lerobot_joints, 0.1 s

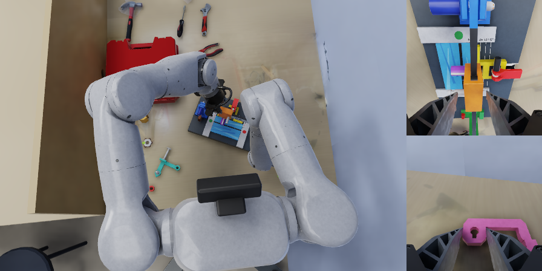R joints -1 -102 -96 -107 -64 -43 23, 222 -388 12, 5 -82 -58, -100 -6 0, 26. L joints -19 -87 52 -77 109 -3 43, 406 -70 137, -14 -34 -93, 90 -43 2, 33. Camera 22 50 1057, 30 -3 -95, -10 -99 0
{"right_j1.pos": -1.4, "right_j2.pos": -102.0, "right_j3.pos": -96.5, "right_j4.pos": -106.8, "right_j5.pos": -64.4, "right_j6.pos": -43.4, "right_j7.pos": 23.3, "right_grip.pos": 31, "left_j1.pos": -19.5, "left_j2.pos": -87.3, "left_j3.pos": 52.0, "left_j4.pos": -77.4, "left_j5.pos": 108.6, "left_j6.pos": -2.9, "left_j7.pos": 43.3, "left_grip.pos": 40}

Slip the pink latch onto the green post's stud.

{"right_j1.pos": -1.4, "right_j2.pos": -102.0, "right_j3.pos": -96.5, "right_j4.pos": -106.8, "right_j5.pos": -64.3, "right_j6.pos": -43.4, "right_j7.pos": 23.4, "right_grip.pos": 0, "left_j1.pos": -22.6, "left_j2.pos": -84.7, "left_j3.pos": 52.3, "left_j4.pos": -81.2, "left_j5.pos": 108.5, "left_j6.pos": -3.6, "left_j7.pos": 42.7, "left_grip.pos": 56}
